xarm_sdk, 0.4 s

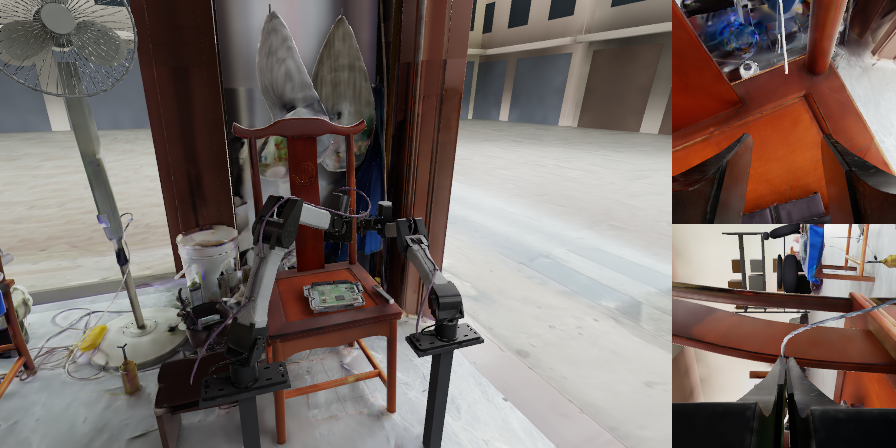R 629 -185 566, 40 92 0, -1 0 -100, 1. L 446 -105 588, 83 -35 -43, -39 -92 -1, 48. Camera -738 280 1094, 90 -28 -34, -30 -95 0
right.set_servo_cartesian([629.4, -184.8, 566.4, -90.1, 0.6, -23.7])
right.set_gripper_position(11)
left.set_servo_cartesian([446.3, -104.7, 588.2, -179.0, -64.7, -23.8])
left.set_gripper_position(468)

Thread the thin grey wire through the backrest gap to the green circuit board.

right.set_servo_cartesian([629.0, -185.2, 562.4, -90.5, 1.1, -23.4])
right.set_gripper_position(0)
left.set_servo_cartesian([446.2, -104.6, 587.8, -179.0, -64.7, -23.8])
left.set_gripper_position(463)
